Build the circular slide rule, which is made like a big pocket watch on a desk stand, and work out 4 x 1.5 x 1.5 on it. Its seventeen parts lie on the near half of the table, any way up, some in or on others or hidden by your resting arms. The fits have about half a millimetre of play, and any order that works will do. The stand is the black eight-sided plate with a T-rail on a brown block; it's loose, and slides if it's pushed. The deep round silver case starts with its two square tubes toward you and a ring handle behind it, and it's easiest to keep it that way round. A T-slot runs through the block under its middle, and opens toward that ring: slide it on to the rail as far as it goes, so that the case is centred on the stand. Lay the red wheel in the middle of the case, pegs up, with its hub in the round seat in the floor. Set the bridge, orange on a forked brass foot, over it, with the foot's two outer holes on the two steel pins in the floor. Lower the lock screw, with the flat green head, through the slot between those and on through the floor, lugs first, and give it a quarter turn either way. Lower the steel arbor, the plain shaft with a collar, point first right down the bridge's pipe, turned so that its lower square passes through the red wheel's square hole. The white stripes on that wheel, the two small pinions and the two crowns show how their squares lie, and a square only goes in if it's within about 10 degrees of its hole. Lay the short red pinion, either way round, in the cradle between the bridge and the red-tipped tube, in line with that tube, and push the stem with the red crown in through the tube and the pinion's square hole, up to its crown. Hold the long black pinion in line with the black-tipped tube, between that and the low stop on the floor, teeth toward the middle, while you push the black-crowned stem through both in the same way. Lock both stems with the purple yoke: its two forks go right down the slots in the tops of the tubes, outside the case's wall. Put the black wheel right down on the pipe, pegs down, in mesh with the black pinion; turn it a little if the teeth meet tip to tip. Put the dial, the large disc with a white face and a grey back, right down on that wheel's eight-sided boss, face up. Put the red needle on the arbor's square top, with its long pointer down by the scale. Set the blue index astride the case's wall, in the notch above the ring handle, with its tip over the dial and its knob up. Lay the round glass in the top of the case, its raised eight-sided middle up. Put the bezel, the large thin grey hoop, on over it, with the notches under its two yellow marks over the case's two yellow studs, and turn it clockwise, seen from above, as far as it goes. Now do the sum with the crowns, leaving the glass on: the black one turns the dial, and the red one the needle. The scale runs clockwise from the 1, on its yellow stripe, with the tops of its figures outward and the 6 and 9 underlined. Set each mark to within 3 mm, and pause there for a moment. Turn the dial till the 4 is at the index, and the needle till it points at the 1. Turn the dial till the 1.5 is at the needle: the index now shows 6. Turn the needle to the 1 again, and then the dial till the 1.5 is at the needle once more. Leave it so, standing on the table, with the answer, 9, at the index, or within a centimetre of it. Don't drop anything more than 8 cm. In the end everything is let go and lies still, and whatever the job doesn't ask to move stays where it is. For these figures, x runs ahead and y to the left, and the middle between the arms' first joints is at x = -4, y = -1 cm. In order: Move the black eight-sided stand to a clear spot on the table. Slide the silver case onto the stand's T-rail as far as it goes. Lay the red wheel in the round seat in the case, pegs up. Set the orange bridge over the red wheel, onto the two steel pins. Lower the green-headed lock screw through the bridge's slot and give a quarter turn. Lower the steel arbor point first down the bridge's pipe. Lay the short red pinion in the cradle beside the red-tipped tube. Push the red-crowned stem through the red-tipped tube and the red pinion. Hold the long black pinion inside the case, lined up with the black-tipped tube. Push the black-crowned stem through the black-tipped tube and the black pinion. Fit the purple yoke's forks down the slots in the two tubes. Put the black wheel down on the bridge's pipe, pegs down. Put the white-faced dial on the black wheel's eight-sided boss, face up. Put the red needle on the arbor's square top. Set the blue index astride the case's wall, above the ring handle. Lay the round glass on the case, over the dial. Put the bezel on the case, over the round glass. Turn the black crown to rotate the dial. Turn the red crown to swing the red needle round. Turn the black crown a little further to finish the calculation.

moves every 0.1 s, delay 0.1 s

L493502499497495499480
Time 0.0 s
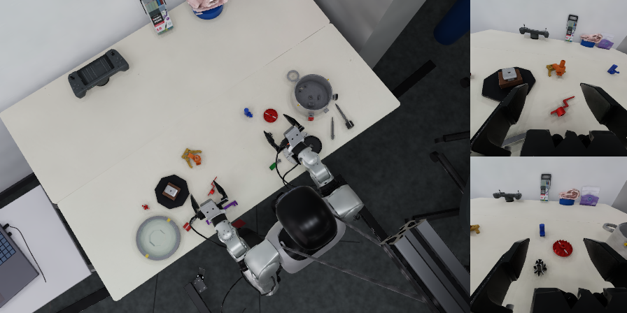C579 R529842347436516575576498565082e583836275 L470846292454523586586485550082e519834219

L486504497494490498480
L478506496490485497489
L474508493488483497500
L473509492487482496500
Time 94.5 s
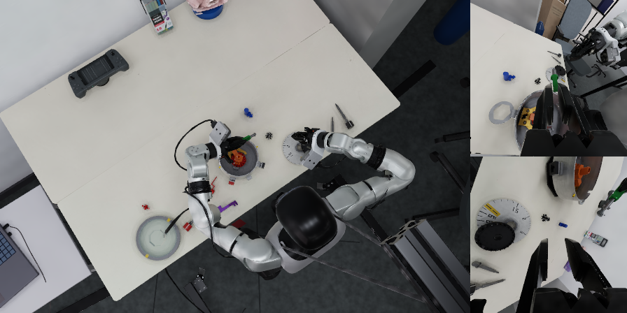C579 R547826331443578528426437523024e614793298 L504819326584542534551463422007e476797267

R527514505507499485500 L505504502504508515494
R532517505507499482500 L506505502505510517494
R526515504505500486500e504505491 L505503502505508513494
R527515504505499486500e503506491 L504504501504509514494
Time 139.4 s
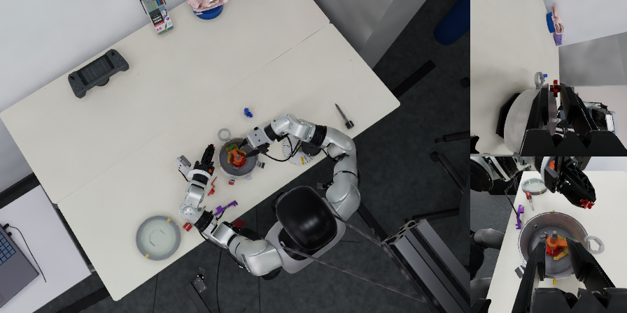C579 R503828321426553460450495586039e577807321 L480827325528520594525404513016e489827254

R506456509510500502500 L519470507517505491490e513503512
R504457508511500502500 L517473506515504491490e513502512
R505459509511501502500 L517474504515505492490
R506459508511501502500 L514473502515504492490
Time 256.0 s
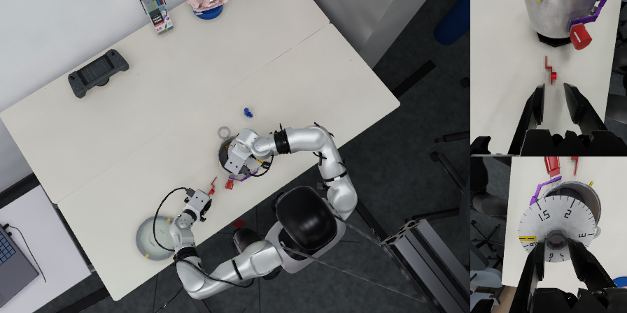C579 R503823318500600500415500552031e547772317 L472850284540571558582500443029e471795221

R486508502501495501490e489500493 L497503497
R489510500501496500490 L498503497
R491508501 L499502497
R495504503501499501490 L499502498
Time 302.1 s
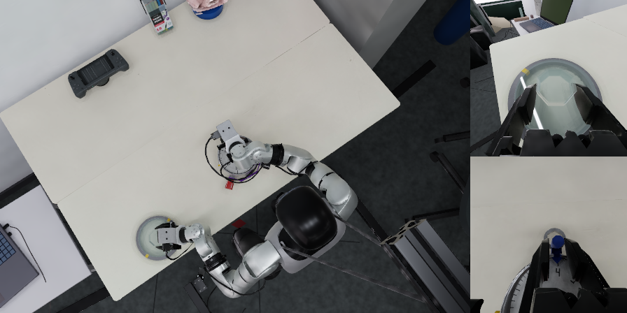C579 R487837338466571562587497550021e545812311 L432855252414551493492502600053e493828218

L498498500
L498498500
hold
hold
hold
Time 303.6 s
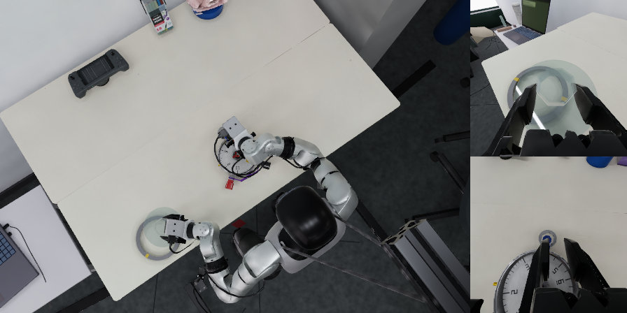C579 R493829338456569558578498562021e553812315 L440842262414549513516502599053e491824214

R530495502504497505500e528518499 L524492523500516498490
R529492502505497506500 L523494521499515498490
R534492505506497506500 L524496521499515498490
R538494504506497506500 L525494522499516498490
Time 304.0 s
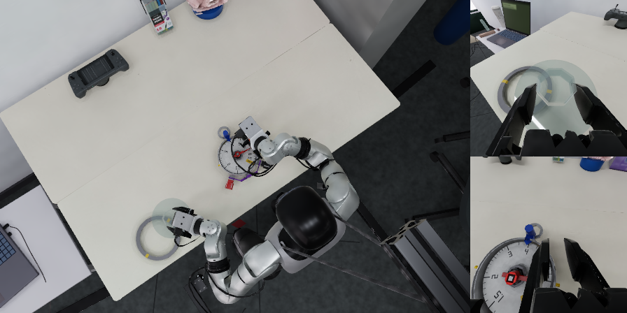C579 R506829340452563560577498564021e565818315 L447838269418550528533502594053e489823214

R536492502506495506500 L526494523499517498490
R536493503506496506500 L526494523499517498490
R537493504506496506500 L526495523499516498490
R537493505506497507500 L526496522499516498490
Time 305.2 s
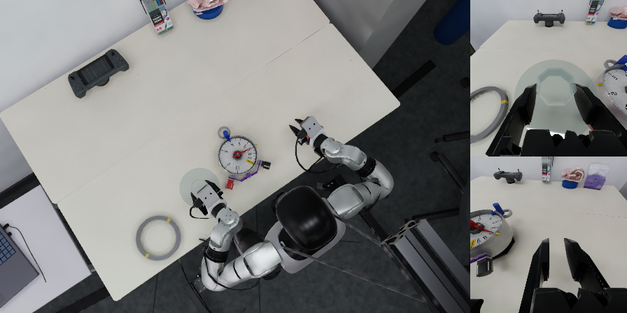C579 R542827344435543563570501571021e607816295 L471829293446549569580502560053e480820225

R503500502 L526502519497516498490
R504501502 L528501522497518498490
R504501502 L524500520498515498490
R503501502 L526503519496516498490
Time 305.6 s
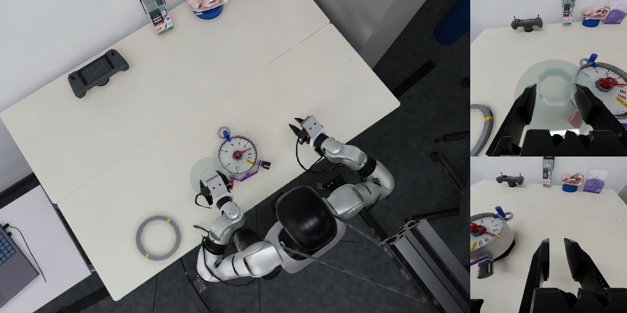C579 R543826344435542563570500571021e607816294 L478827301461550577590503544053e477819232

R502501501 L529502523497518498490
L525501519498515498490
L525503519497516498490
L528502523497518498490
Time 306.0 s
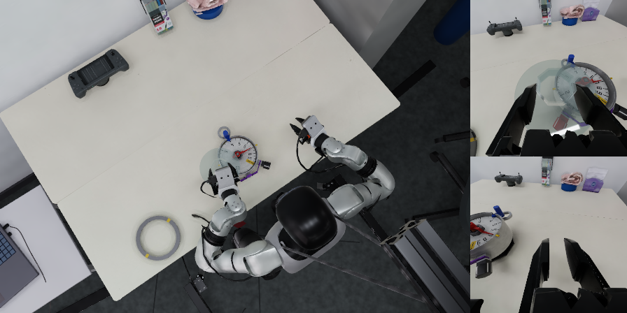C579 R543826344436543564570500571021e608816294 L485826307474551582596503528053e476818239

L524501520498516498490
L522505517497514498490
Re503495501 L520504516498513499490
Re503494502 L520502517499513500490
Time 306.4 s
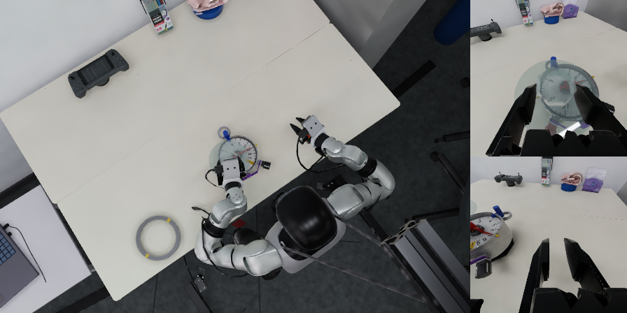C579 R543826345436542564570500571021e608816294 L492826313489552585599502512053e476817245

L516507513498510500490
R499502499 L513509510497508500490
L510508508497506499490
L506508504497504499490
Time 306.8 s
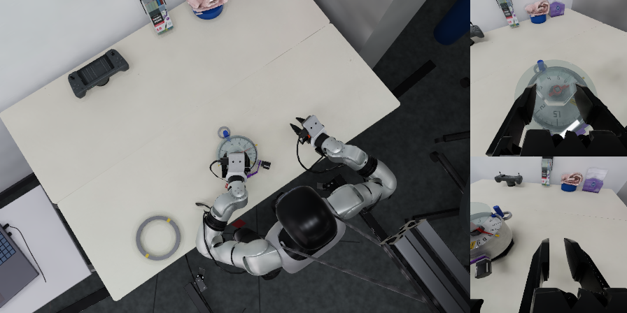C579 R543827344436543563570500571021e609815294 L497829318499554584600502500053e476817249

L504508502497502499490
L503508501
L504509501497501500490
L504509501497501499490
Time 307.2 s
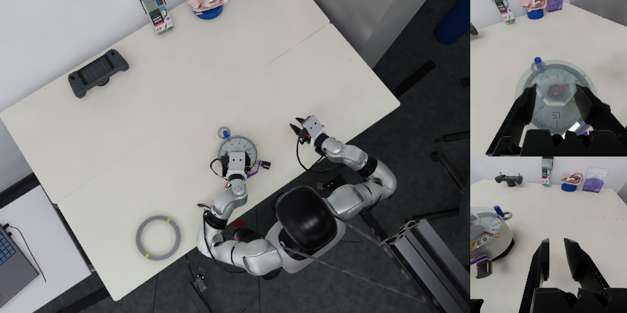C579 R543827344435542563570500571021e609815294 L497831318499557582600502499053e477817249

L504507501
L503503501
Re502495502 L504501501
Re502495502 L503500501
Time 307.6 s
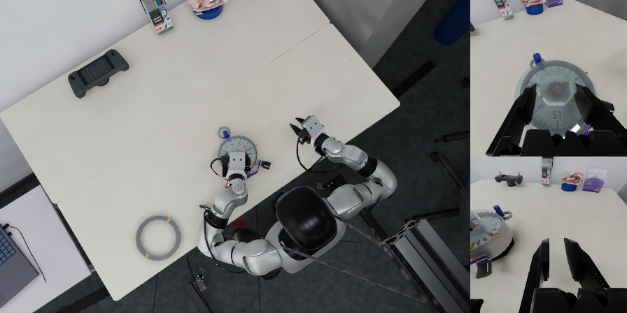C579 R543827345436543564570500571021e609814294 L497833318499558581600502499053e477818249

L503500501
L504500501
L502500500
hold
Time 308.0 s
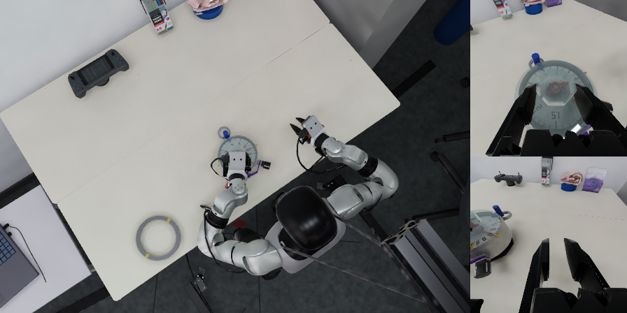C579 R543827345436543564570500571021e609813294 L498833318501558581600501498053e477818249

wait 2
L501502500502500501490
L500503499503500501490
L500504500503500501490
L500503501
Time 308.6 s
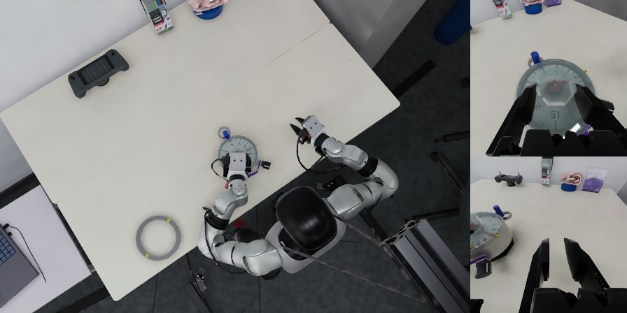C579 R543827345436542564570500571021e609813294 L498834318501557582600502498053e478819248

L500504501
L500504500
L500503500
hold
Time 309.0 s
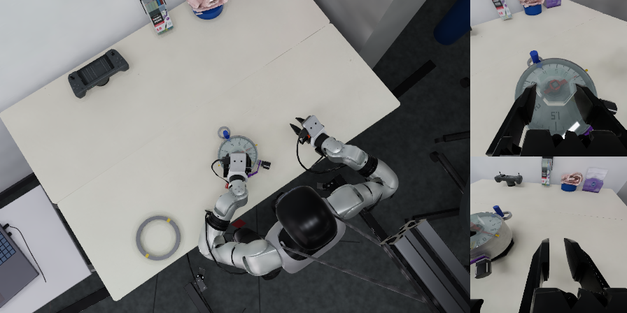C579 R543827345436542564570500571021e609813294 L498835318501556583600502498053e478819247

L500502501
L500502501
L500502502
L500501502
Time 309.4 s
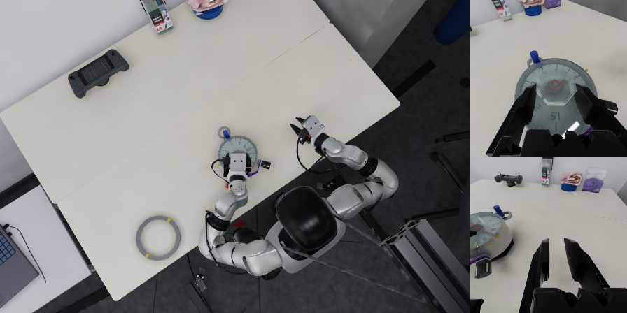C579 R543827345436542564570500571021e609813294 L498835318501556583600502498053e478819247

L500501502
hold
hold
hold
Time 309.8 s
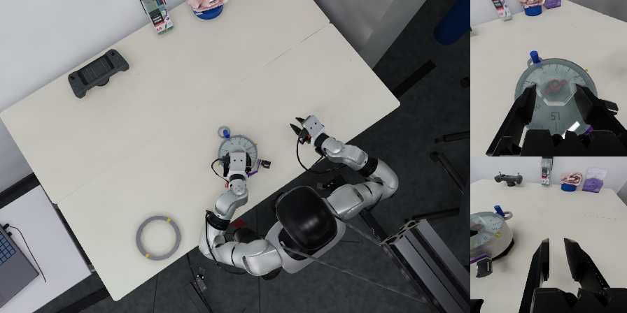C579 R543827345436542564570500571021e609813294 L498835319501556583600502498053e478819248

L500499500
L500497500
L500497500
L500497501
L500497502
L500498503
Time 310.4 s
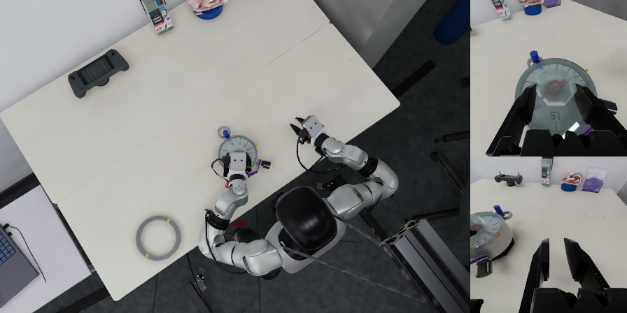C579 R543827345436542564570500571021e609813294 L498835318501557582600502498053e478819248

L500498504
L500498504
L500499503
L500500503502499500490
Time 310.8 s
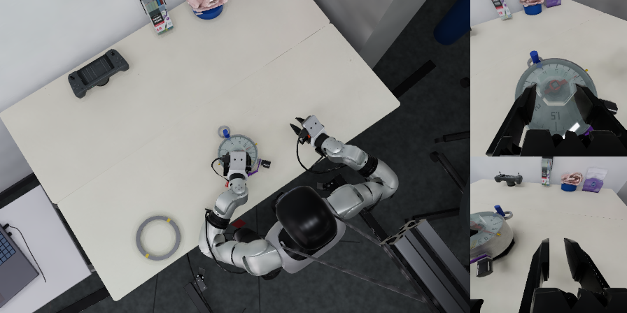C579 R543827345436542564570500571021e609813294 L498835319501557582600502498053e478819249

L500501502
L500502502503499500490
L500501501
hold
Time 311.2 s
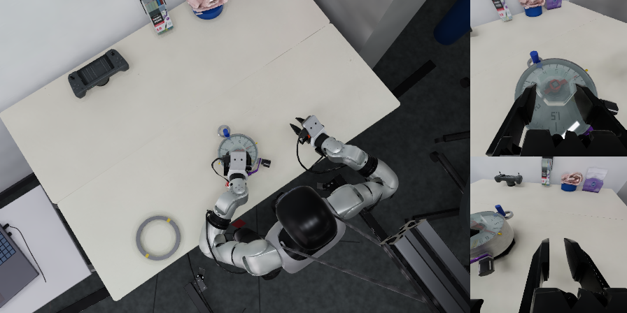C579 R543827345436542564570500571021e609813294 L498835320500555584600502498053e479820248

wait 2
L500500499
L500499499
L501497499
L501496499
L501495500
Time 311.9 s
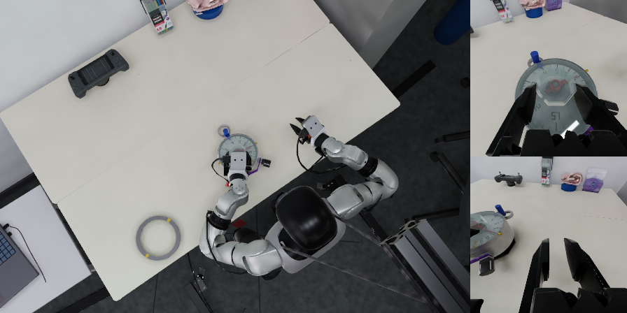C579 R543827345436542564570500571021e609813294 L498835319500555584600502499053e479820248

L500494502
L500495502
L500498502
L500499502
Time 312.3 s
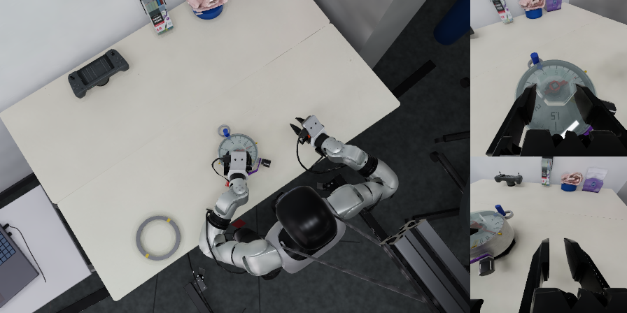C579 R543827345436542564570500571021e609813294 L498834319500555584600502498053e478819249

L500498502
L500498501
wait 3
L500500501
L500501501
L500502501
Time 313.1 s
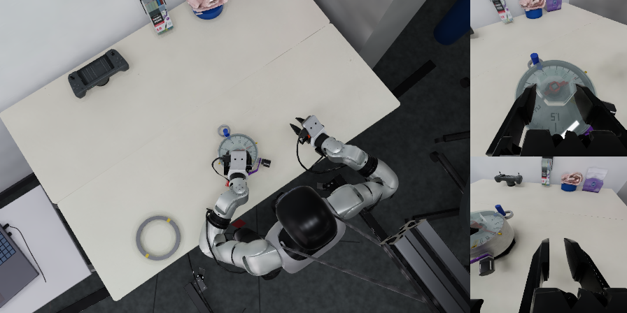C579 R543827345436542564570500571021e609813294 L498834320500555584600502498053e478819249

L499503501
L500503501
L500504500
L500504500
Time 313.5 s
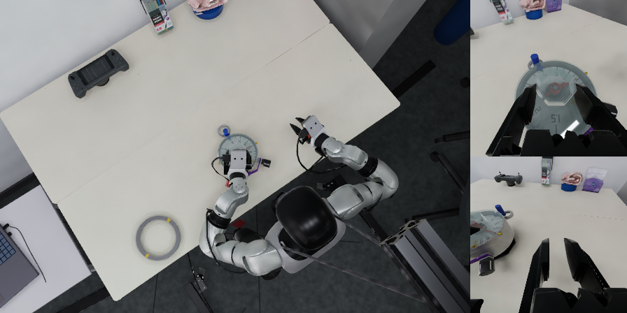C579 R543827345436542564570500571021e609813294 L498835320500554584600502498053e479820249

L500504501
L500504501
L500504500
L500503499
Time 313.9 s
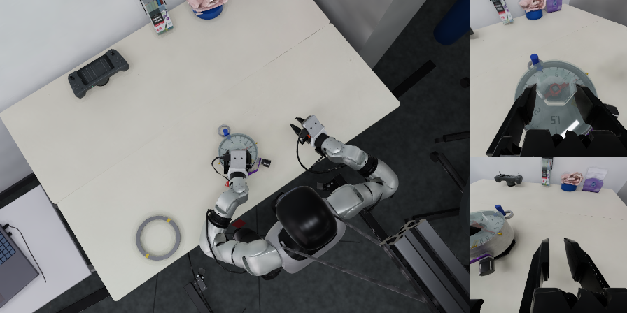C579 R543827345436542564570500571021e609813294 L498835321500554584600502499053e479820249

L500503499
L500503499
L500503499
L500503499
L500503499
L500503499
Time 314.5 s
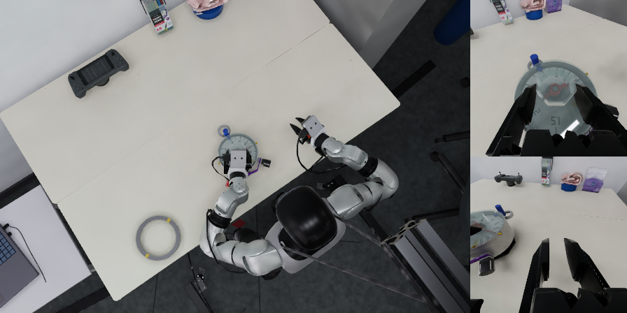C579 R543827345436542564570500571021e609813294 L498835321500554584600502499053e479820249

L500503499
L500503499
L500503499
L500502499
L500502499
L500502499
L500502499
L500502499
hold
L500501498
L500501497
L499501497
L499501497
L499501497
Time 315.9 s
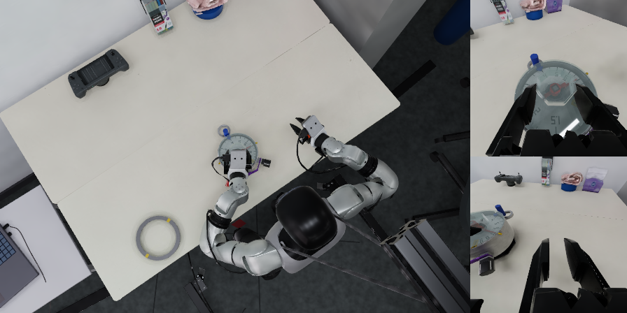C579 R543827345436542564570500571021e609813294 L498835321500553584600502499053e479820249

L500501498
hold
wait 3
L500501498
L500501498
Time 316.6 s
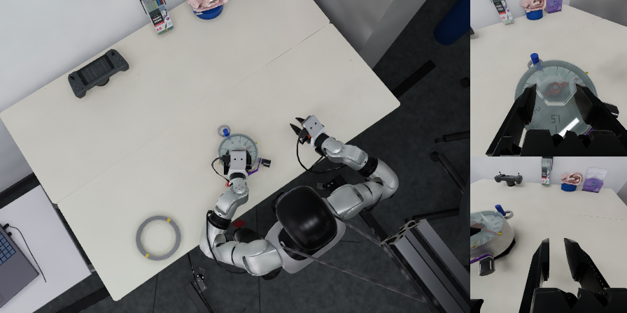C579 R543827345436542564570500571021e609813294 L498835320500553585600502499053e479820248

L500501498
L500500498
hold
hold
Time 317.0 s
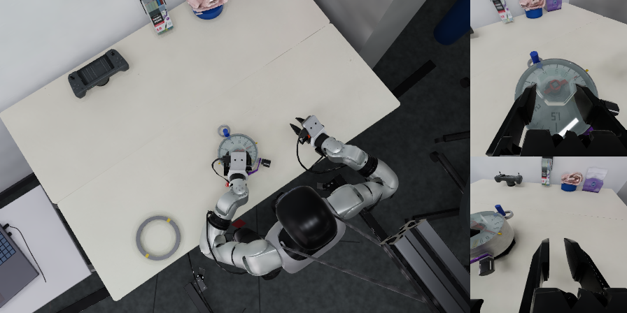C579 R543827345436542564570500571021e609813294 L498836320500554584600502499053e479820248

hold
hold
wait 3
L500499500500500499514
L500499500500500499512
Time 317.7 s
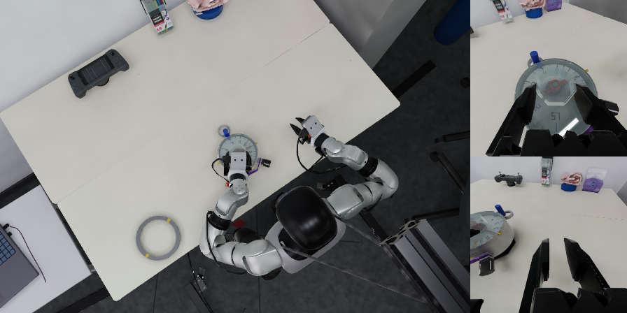C579 R543827345436542564570500571021e609813294 L498835319499554584600502499056e479820248

L500499501500500499508
L502499501
L502499501
L502499501
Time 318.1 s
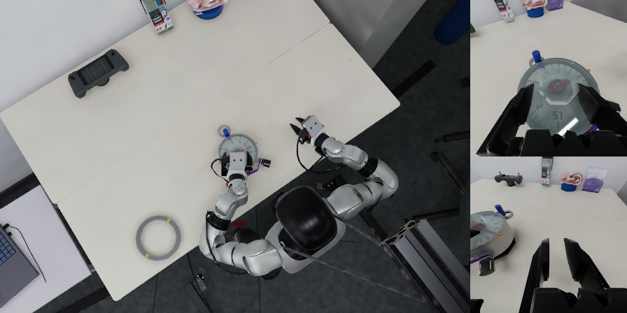C579 R543827345436542564570500571021e609813294 L497835319499555584600502500064e479820248

L502499501
L502499501
L502498501
L502498501
L502499501
L502499501
L502499501
